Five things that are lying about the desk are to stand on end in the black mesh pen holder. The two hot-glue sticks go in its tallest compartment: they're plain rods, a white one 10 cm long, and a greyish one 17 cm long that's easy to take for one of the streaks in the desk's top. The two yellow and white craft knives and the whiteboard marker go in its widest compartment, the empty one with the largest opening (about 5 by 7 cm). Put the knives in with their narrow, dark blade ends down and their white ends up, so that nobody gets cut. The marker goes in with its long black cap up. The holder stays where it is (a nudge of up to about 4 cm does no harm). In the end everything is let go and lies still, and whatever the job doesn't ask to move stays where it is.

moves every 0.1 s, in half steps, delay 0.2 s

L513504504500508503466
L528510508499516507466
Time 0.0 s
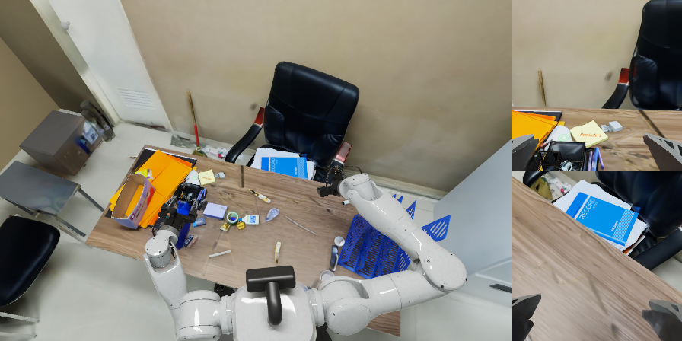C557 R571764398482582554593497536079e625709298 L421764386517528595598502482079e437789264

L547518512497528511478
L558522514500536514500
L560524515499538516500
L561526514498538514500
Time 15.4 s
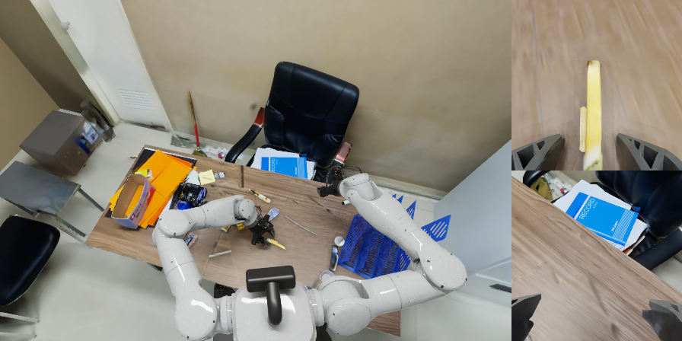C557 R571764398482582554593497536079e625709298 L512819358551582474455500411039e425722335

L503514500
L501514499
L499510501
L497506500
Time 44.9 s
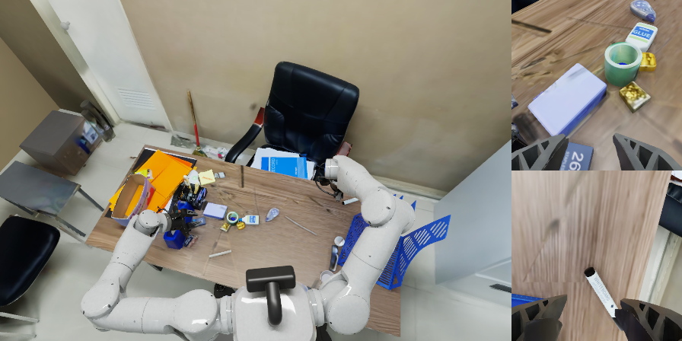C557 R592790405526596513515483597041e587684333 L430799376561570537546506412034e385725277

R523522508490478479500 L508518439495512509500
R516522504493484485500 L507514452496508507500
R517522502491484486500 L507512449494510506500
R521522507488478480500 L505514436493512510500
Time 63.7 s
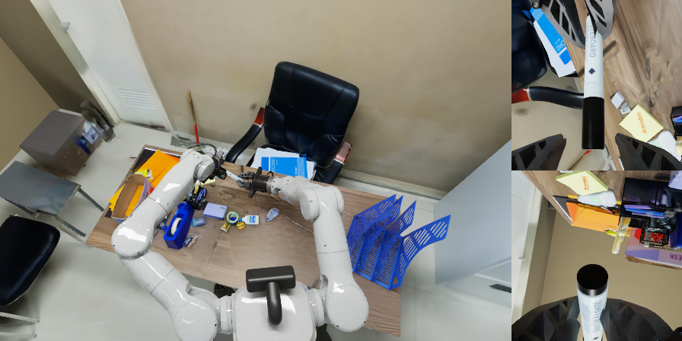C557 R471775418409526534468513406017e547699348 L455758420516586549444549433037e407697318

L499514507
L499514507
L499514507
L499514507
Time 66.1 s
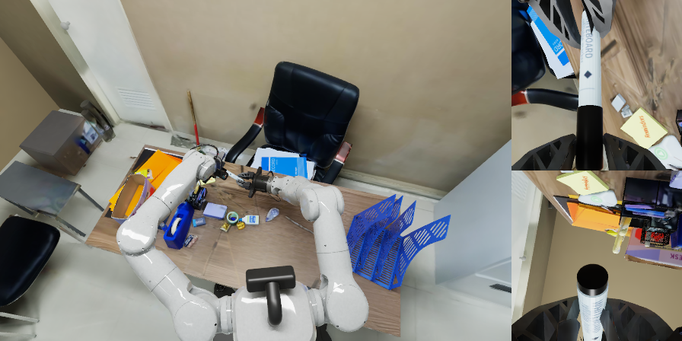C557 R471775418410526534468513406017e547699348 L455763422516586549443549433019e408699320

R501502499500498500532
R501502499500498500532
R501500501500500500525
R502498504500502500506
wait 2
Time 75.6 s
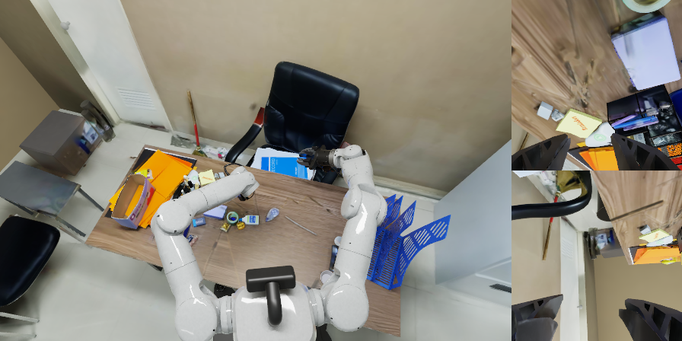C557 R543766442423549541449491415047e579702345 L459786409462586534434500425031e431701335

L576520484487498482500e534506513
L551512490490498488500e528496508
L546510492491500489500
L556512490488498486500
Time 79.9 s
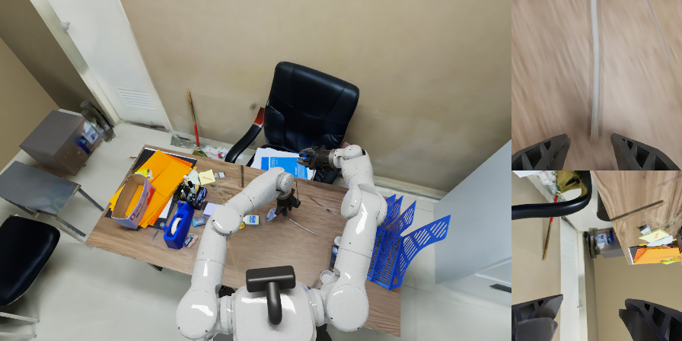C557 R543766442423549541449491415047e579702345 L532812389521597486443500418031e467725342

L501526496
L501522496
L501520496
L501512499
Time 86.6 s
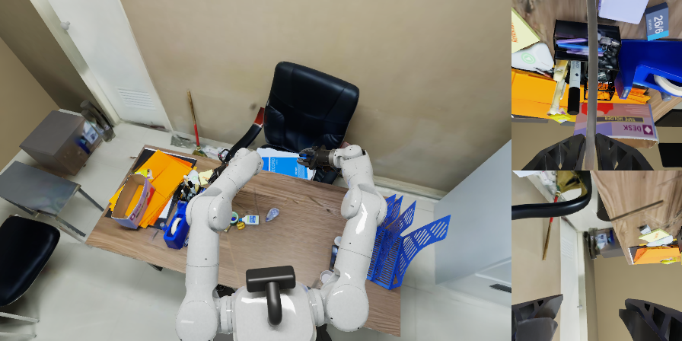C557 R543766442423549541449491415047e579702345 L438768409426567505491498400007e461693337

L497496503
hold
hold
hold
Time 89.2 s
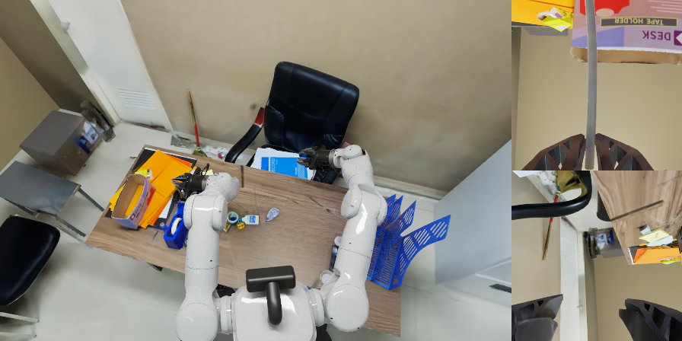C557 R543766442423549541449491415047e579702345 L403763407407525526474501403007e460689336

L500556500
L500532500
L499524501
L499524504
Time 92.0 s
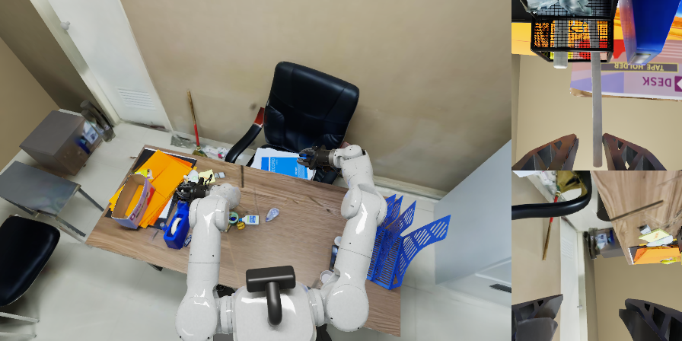C557 R543766442423549541449491415047e579702345 L403783407407525526474501404018e459704341

L504476498
L508454497
L531426502503502500500
L551414504503506500500
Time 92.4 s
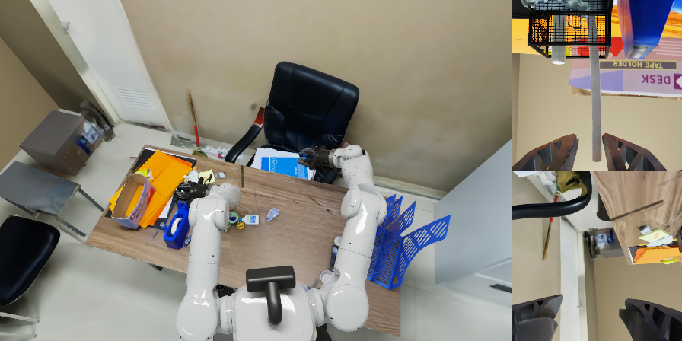C557 R543766442423549541449491415047e579702345 L403780407407525526474501404018e460702340

L574420509500512500500
L584432513500516500500
L572456511501514499500
L547472506501510499500
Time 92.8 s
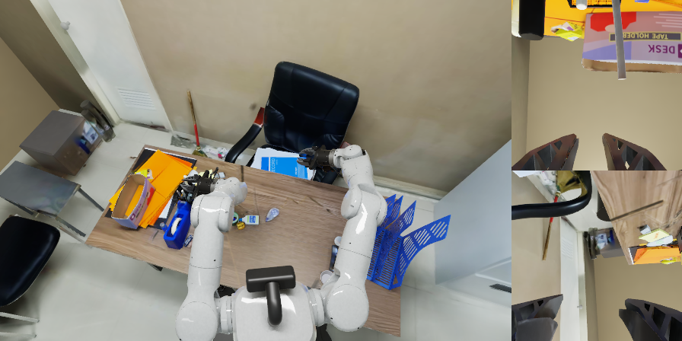C557 R543766442423549541449491415047e579702345 L414765408408524531468501405018e465691336

L531484502
L527488504499504499500e496490496
L524490504499504499500e491492497
L517494502
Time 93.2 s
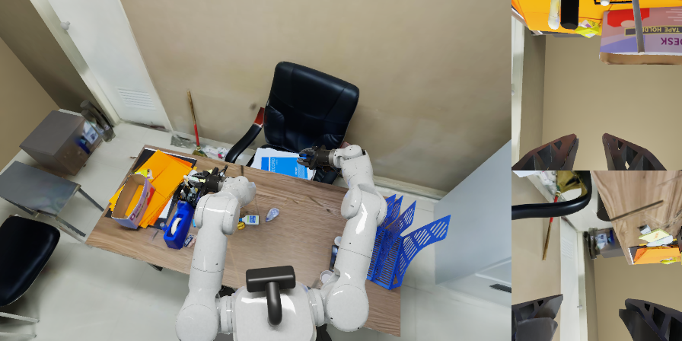C557 R543766442423549541449491415047e579702345 L423760410410524537462502407018e469686333

L516494501500504500500
L514492502
L517492502
L517492502500502500500
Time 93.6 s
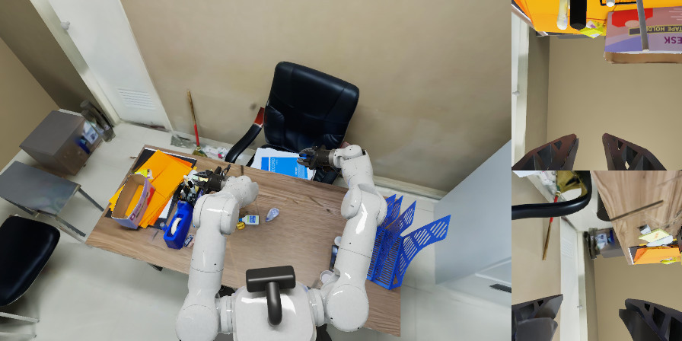C557 R543766442423549541449491415047e579702345 L425759410411525539461501408018e468685333

L511494503
L507496501
L504498501
L503498500
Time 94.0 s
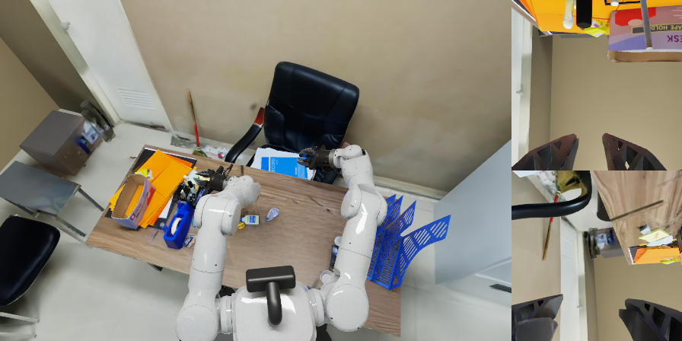C557 R543766442423549541449491415047e579702345 L427758410411524540460501409018e469685332

hold
hold
L503498500
L503498500
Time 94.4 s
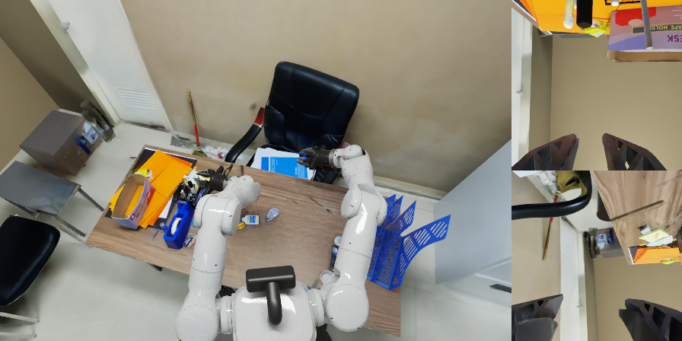C557 R543766442423549541449491415047e579702345 L428758410411524540460501409018e469685332

hold
hold
hold
hold
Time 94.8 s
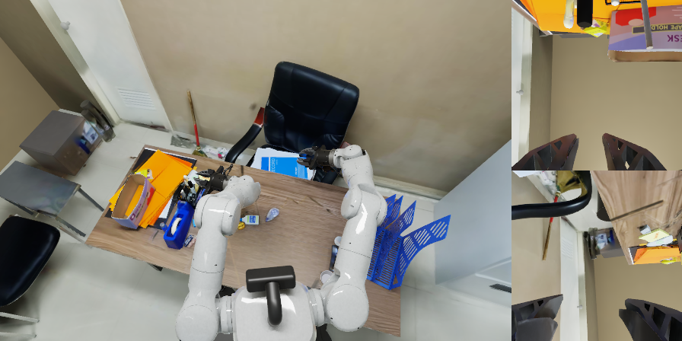C557 R543766442423549541449491415047e579702345 L428757411411524540459501409018e469685332

hold
hold
hold
hold
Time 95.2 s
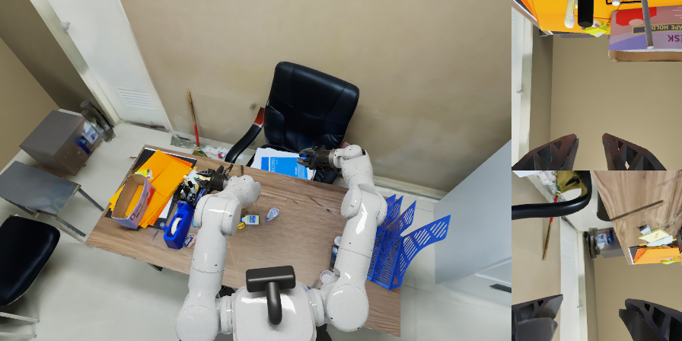C557 R543766442423549541449491415047e579702345 L428757411412524540459501409018e469685332

done
